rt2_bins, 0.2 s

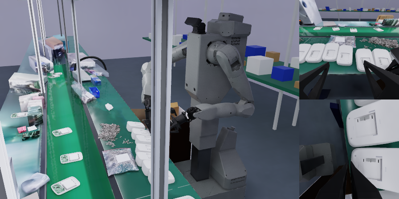R 470 64 26, 5 41 -91, 99 -14 -1, 8. L 451 256 139, 93 1 -36, 1 -100 -1, 89. Camera 1057 1634 883, -32 -88 -34, -94 34 0

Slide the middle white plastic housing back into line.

0 129 128 129 128 128 127 230 128 128 128 128 128 128 2
